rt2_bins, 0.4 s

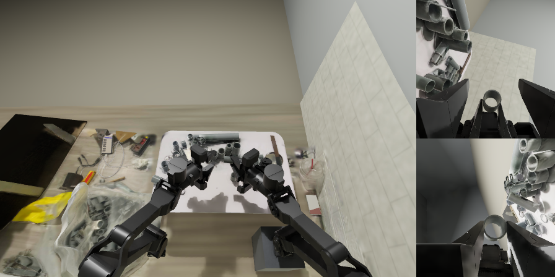R 267 -52 169, 73 65 -21, -31 4 -95, 23. L 280 21 167, 67 -70 -25, 32 -2 95, 57. Camera -114 30 914, 54 1 -84, 0 -100 -2

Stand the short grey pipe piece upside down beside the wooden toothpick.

0 128 128 128 128 128 128 200 127 121 129 127 129 125 87
